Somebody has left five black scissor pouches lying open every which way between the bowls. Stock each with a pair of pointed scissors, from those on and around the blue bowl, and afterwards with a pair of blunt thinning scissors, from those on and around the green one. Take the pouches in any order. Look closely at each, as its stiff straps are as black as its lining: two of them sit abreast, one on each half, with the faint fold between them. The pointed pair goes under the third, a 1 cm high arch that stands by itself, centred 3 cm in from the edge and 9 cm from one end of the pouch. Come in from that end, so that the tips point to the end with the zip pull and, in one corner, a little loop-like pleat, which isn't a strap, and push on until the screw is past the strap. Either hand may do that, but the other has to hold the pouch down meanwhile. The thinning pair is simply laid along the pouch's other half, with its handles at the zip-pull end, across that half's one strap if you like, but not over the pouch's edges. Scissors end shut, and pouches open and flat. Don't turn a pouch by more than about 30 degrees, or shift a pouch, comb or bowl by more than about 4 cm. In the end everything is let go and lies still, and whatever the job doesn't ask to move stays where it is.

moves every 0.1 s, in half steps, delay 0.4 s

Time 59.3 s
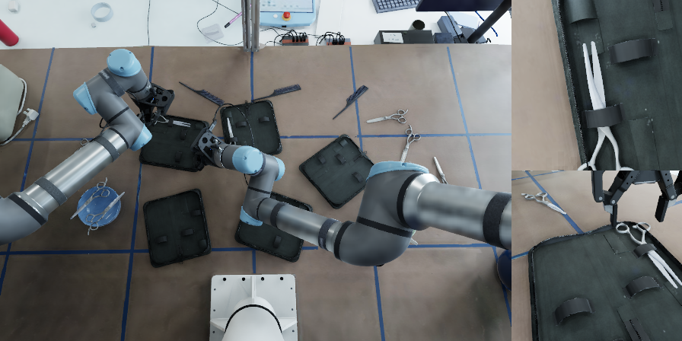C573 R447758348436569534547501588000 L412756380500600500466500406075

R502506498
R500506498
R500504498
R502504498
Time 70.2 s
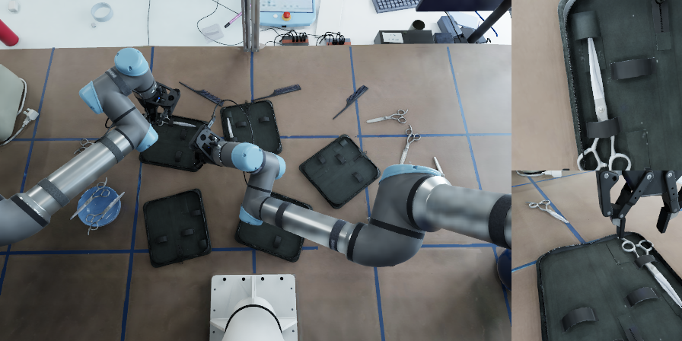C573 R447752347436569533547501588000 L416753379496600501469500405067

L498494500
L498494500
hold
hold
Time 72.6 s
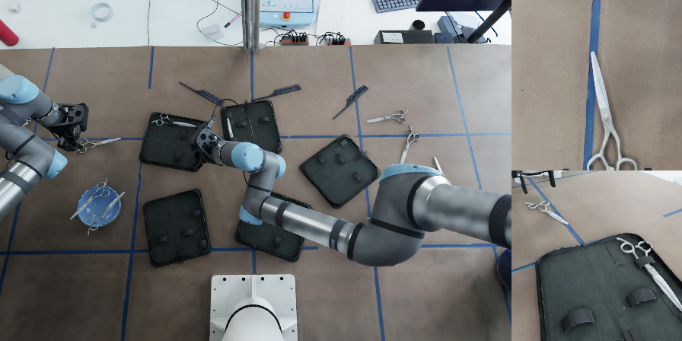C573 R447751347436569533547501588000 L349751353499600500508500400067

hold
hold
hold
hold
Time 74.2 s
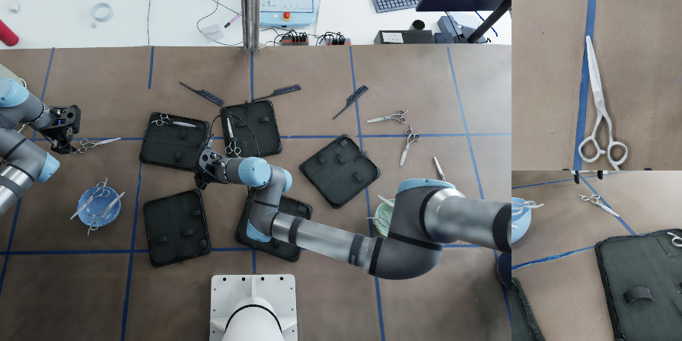C573 R450747322431570520528501596000 L346750351500600500511500401067

R506496488
R502498494
hold
hold
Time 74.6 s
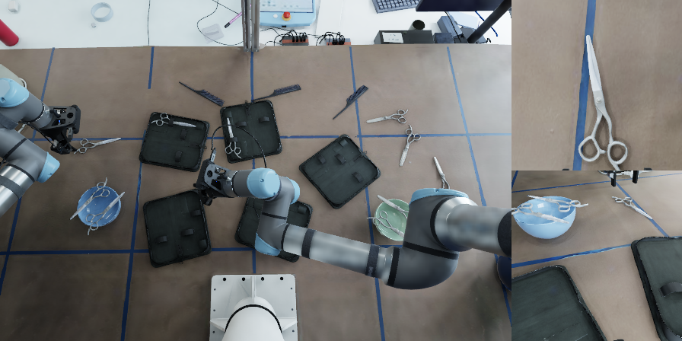C573 R453744312429569514520501598000 L346750351500600500511500401067

hold
hold
hold
R511520426500482502500
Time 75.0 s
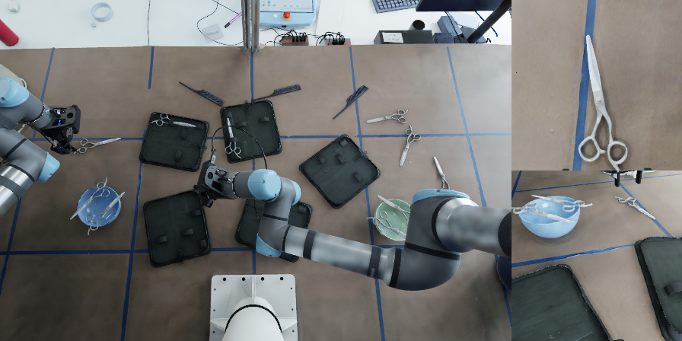C573 R454744311429569514520501598000 L346750351500600500511500401067

R534548285502450506500
R534546289502452506500
R545546247502442510500
R536530313502458508500
R527518371502472506500
R517508428502484504500
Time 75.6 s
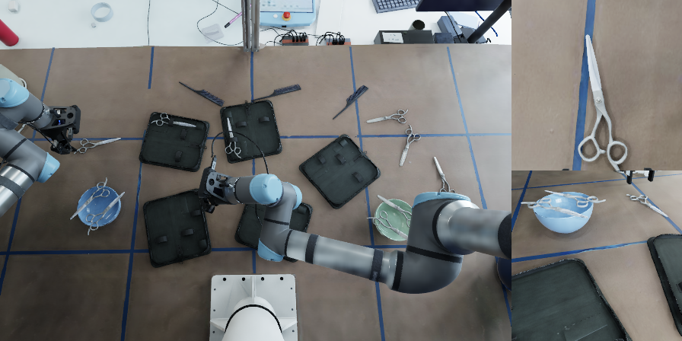C573 R455747298428569506509501600000 L345750351500600500511500401067

R507504464500492502500
R504500484
R500500492
hold
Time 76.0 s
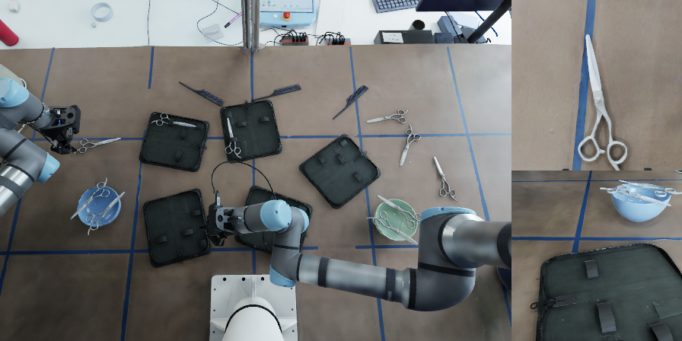C573 R460751277426567495493500600000 L345750351500600500511500401067

hold
hold
hold
hold
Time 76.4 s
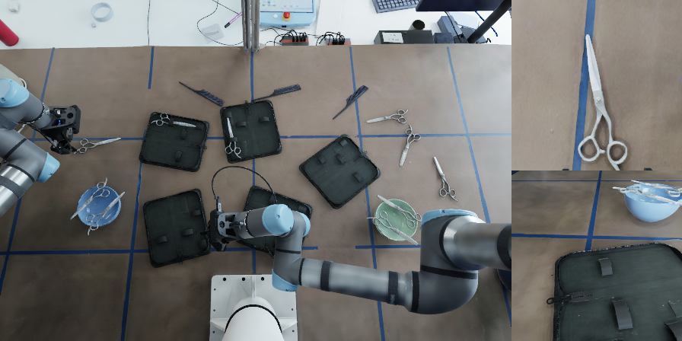C573 R460751274425566493491500600000 L345750351500600500511500401067

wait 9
L504524502
L510568504
L514590504
L514580504
L510556502
L506532500
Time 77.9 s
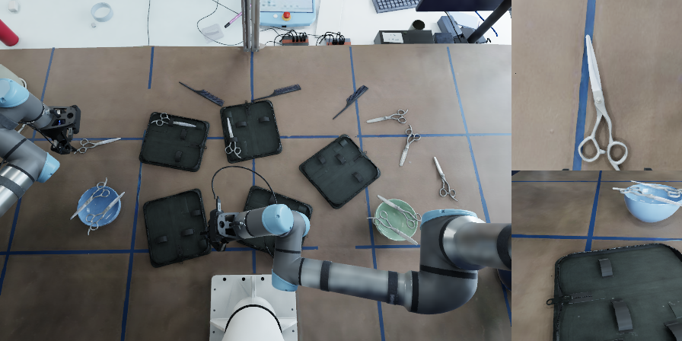C573 R460751275425566493491500600000 L346751351500600500511500401067

L502516500
L502508500
L500504500
hold
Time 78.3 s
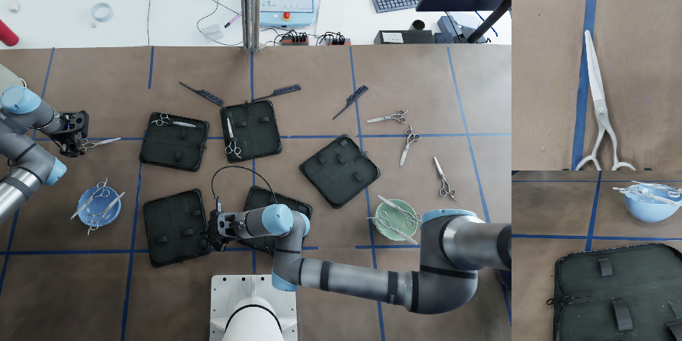C573 R460751275425566493491500600000 L347760352500600500511500401067

hold
hold
hold
R500506502 L500500500500498500481
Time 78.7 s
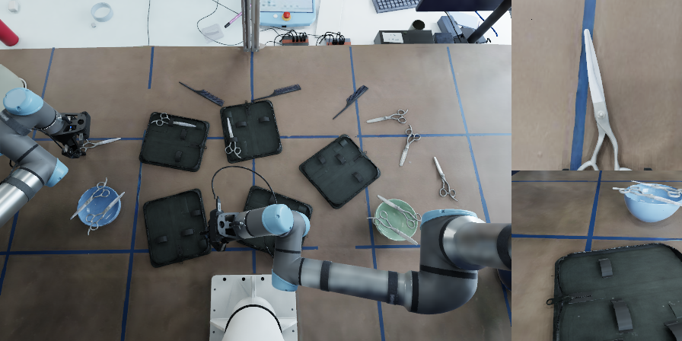C573 R460751275425566493491500600000 L347761352500600500511500401067

R500514504500498500500 L500500500500498500481
R500522504 L500500500500498500481
R500526506
R498526506 L500500500500500500492
R498528506 L500500500500500500492
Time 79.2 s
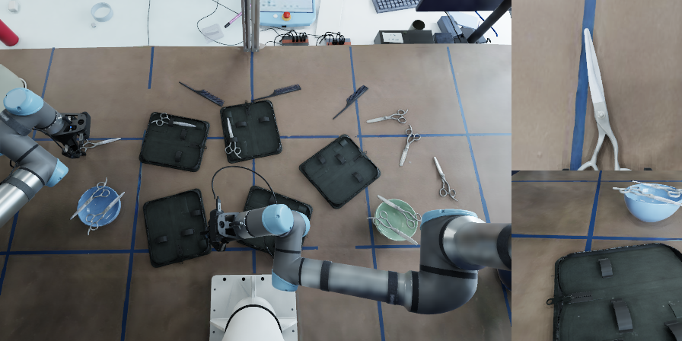C573 R460751275425566493491500600000 L347761352500600500511500401067

R498526504 L500494500500500500492
R498522504 L500490500
R498518504 L500478500
R498514502 L500468500
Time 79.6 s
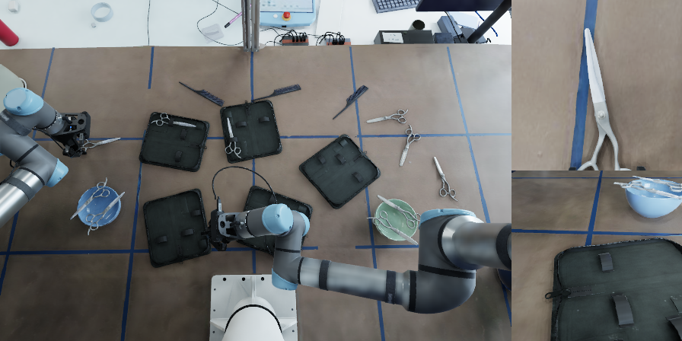C573 R460754275426566493490500600000 L347761352500600500512500401056

R498510502 L498460500
R498508502 L498458500
R498506500 L498466500
R498508500 L498466500
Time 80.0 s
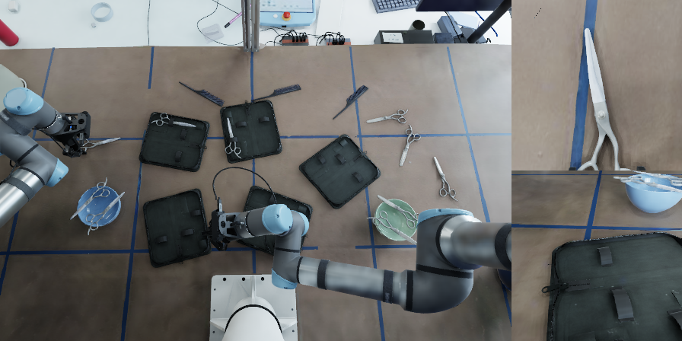C573 R460757275426566493490500600000 L348760352500600500512500401056

R500508500498502500500 L498468500
R500510500 L498470500
R500510500 L498470500
R502510500 L498470500
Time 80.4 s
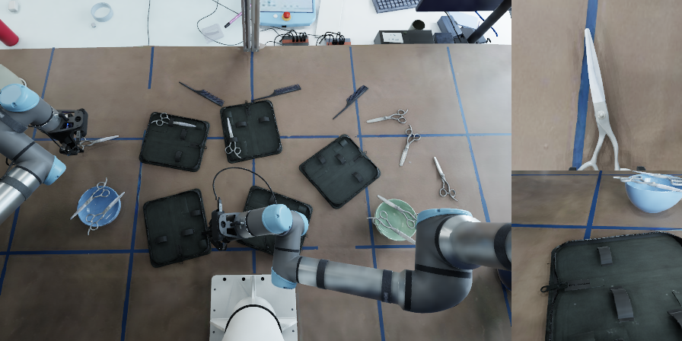C573 R460758275425566492490500600000 L348756352500600500512500401056

R502510500 L498472500
R502510500 L498474500
R502510500 L500476500
R502510500 L500478500
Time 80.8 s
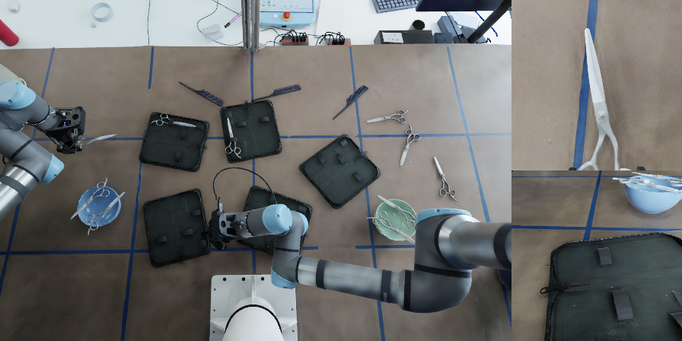C573 R459758275425565492491501600000 L347752352500600500512500401056

R502510500 L500480500
R504510500 L498482500
R504510500 L498484500
R504510500 L498486500
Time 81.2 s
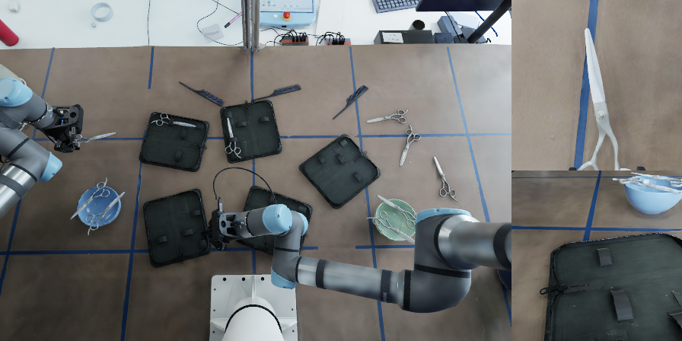C573 R459758275424565492491501600000 L348749352500600500512500401056

R504508500 L498488500
R504510500 L498488500
R504510500 L498488500
R504510500 L498488500
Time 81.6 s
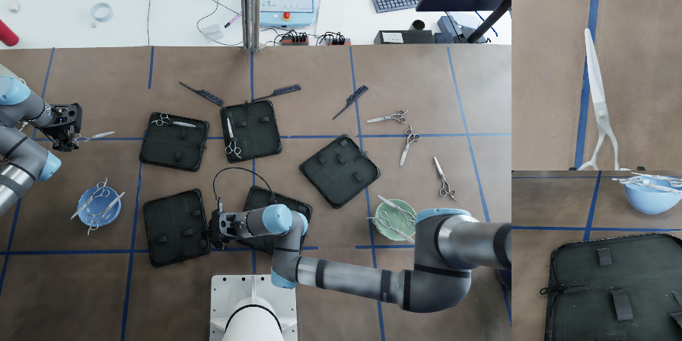C573 R459758275424565492491501600000 L348747352500600500512500401056

R504510500 L498488500
R504508500 L498490500
R504508500 L498490500
R504508500 L498490500
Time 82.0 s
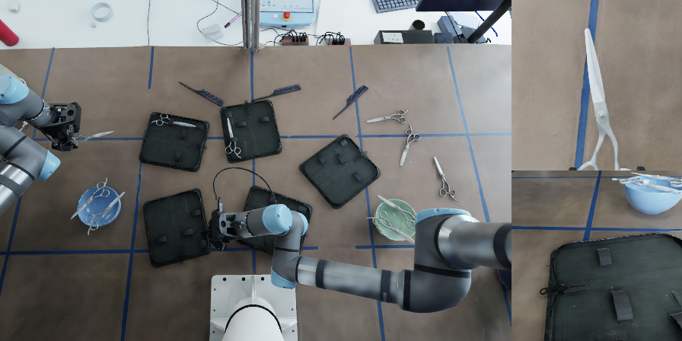C573 R459758275424565492491501600000 L348746352500600500512500401056

R504510500 L500490500
R504510500 L500490500
R504510500 L500490500
R504510500 L498490500
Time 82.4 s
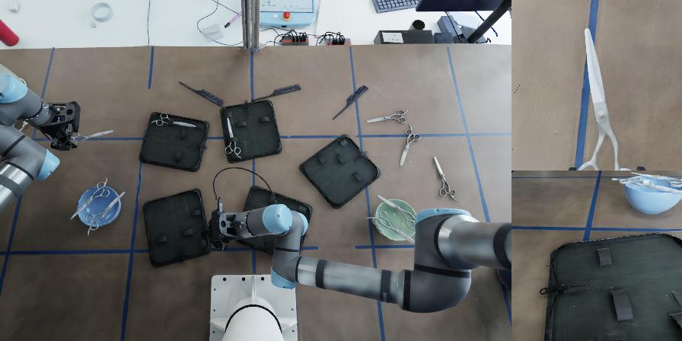C573 R459758275424565492491501600000 L347745352500600500512500401056

R504510500 L498492500
R504510500 L498494500
R504510500 L498496500
R504510500 L498496500
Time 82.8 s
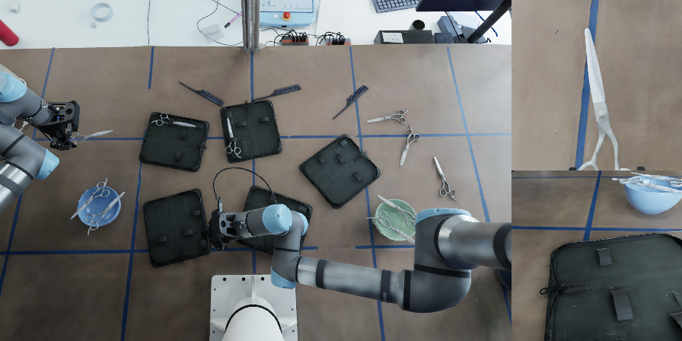C573 R459758275424565492491501600000 L348744352500600500512500401056

R504510500
R504510500
R504510500
R504510500
R504510500
R504510500
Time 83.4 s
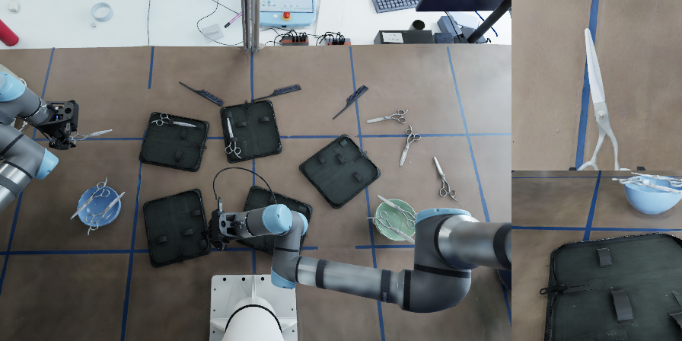C573 R459758275424565492491501600000 L347744352500600500512500401056

R504510500
R504510500
R504510500
R504510500 L508502502500504500490
R504510500 L526506503500514502490
R504510500 L556510505500528502490
R504510500 L594518504500546504490
R504510500 L632522503500564504490
R504510500 L668528499500580504490
R504510500 L700530492498594504490
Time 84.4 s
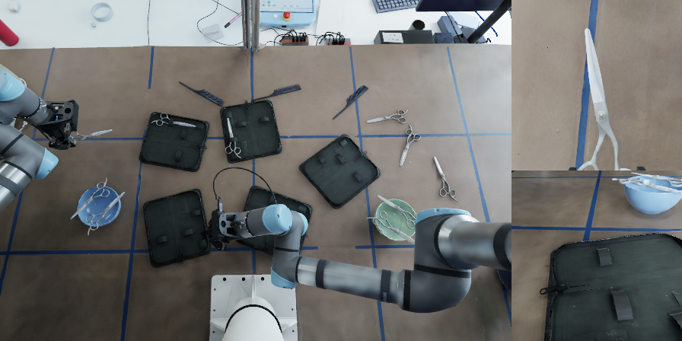C573 R459758275424565492491501600000 L349744352500600500509500400056

R504508500 L726532481498606504490
R504510500 L745534471498616502490
R504510500 L759532457498620502490
R504510500 L701524462498594500490
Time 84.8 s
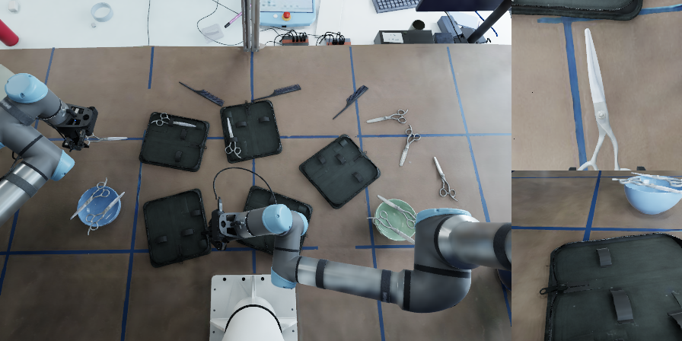C573 R459758275424565492491501600000 L365746352498600500482500402056

R504510500 L703520452500594500490
R504510500 L703518442500594500490
R504510500 L715514432500600498490
R504510500 L719512424500600498490
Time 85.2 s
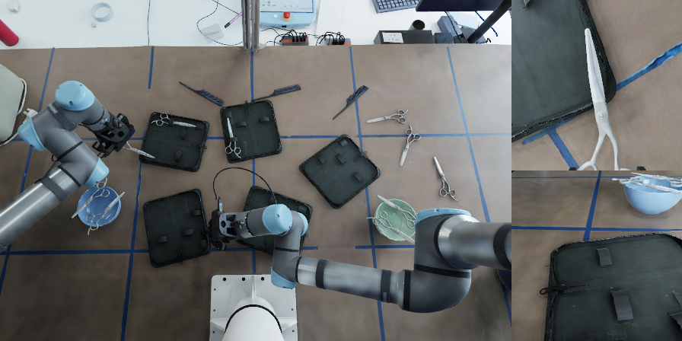C573 R459758275424565492491501600000 L390750349497600500444498417056

R504510500 L706508420500596498490
R504510500 L684504422500586498490
R504510500 L651502431500570498490
R504510500 L611500448500552498490
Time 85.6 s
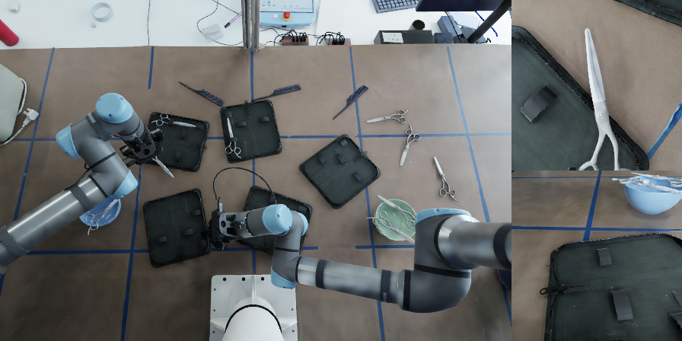C573 R459758275424565492491501600000 L417752342498600501413498450056

R504510500 L573500465500534498490
R504510500 L544500479500520498490
R504510500 L524500488500510500490
R504510500 L512500494
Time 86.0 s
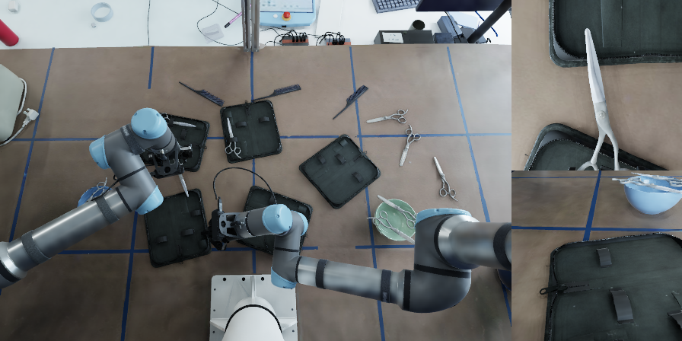C573 R459758275424565492491501600000 L436753334499600501402499479056

R504510500 L508500496
R504510500 L506498498
R504510500 L504498498
R504510500
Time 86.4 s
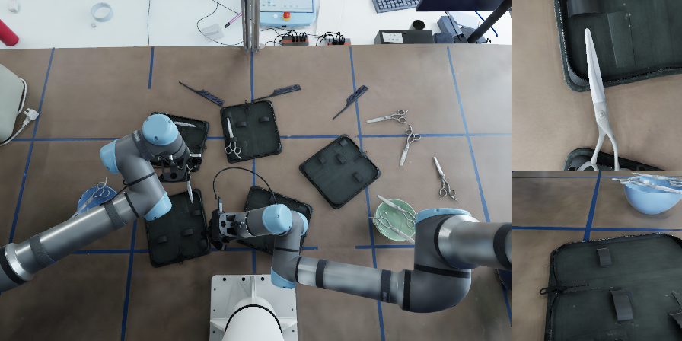C573 R459758275424565492491501600000 L443753331499600501401500490056

R504510500
R504510500
R504510500
R504510500
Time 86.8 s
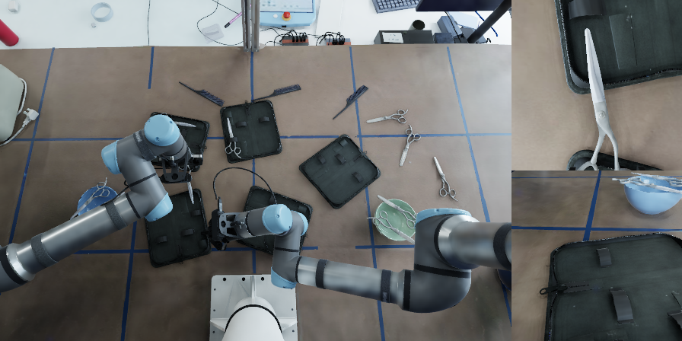C573 R459758275424565492491501600000 L443753331499600502400499490056

R504510500
R504510500
R504510500 L498506496506500500490
R504510500 L496512490510498502490
R504510500 L496516488514498504490
R504510500 L498518488514498504490
R504510500 L500516490514500504490
R504510500 L502516490512500504490
R504510500 L502512490510500502490
R504510500 L502510488506500502490
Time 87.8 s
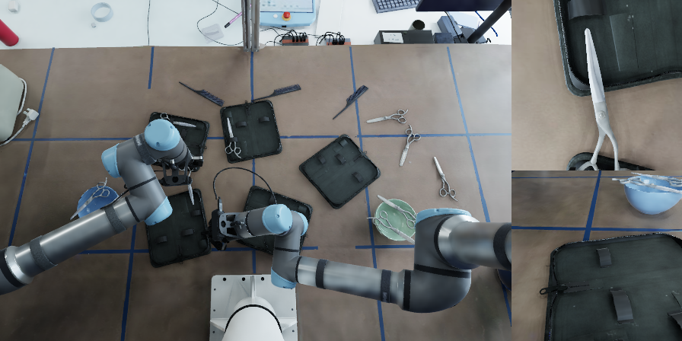C573 R459758275424565492491501600000 L443754330498600505401499490056

R504510500 L504508486
R504510500 L504506482
R504510500 L506506480
R504510500 L506506476
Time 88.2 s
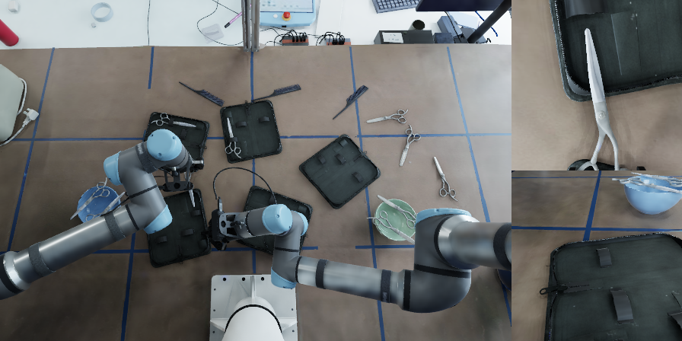C573 R459758275424565492491501600000 L444756329497599510401498489056

R504510500 L507506472498500500490
R504510500 L507506468
R504510500 L509506466496500498490
R504510500 L509506462
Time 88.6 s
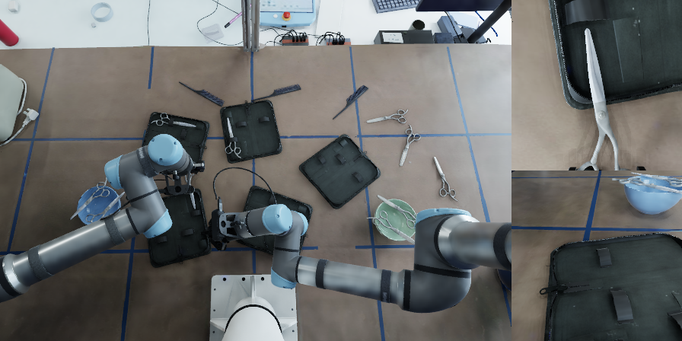C573 R459758275424565492491501600000 L444756327497599511401498489056

R504510500 L509506462
R504510500 L511506460496500498490
R504510500 L511506460
R504510500 L511506460
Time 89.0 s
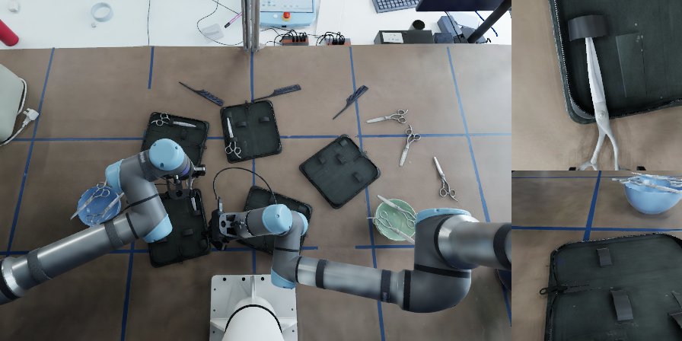C573 R459758275424565492491501600000 L445757323497599510401498489056

R504510500 L511506458
R504510500 L511506458496500500490
R504510500 L509506460
R504510500 L509506462
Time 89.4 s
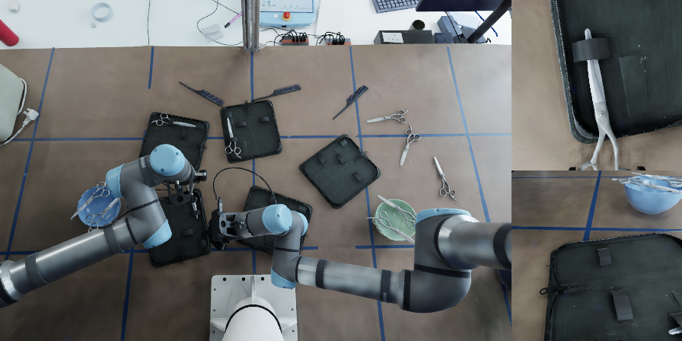C573 R459758275424565492491501600000 L446758319498600509401499489056

R504510500 L507504470
R504510500 L507504472
R504510500 L505504474
R504510500 L504504480
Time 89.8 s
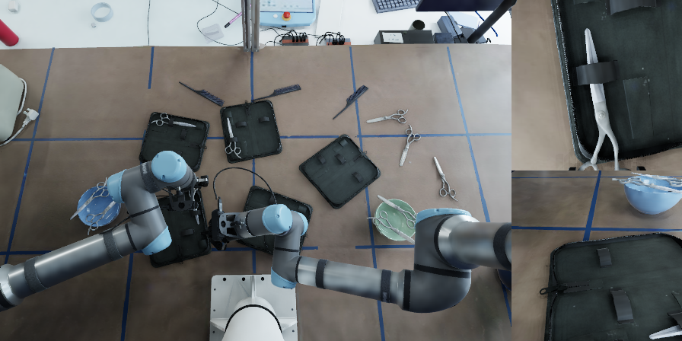C573 R459758275424565492491501600000 L448758314498600508401499489056

R504510500 L504504478
R504510500 L504502478
R504510500 L506502480
R504510500 L506502480
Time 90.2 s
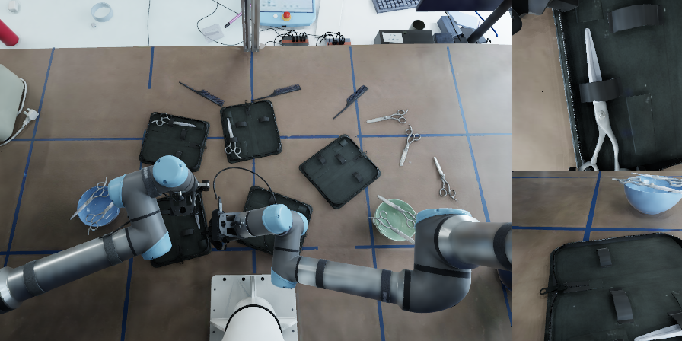C573 R459758275424565492491501600000 L449759310498600507401499489056

R504510500 L506502478
R504510502 L508502476
R504510502 L510500476
R504510504 L510500478
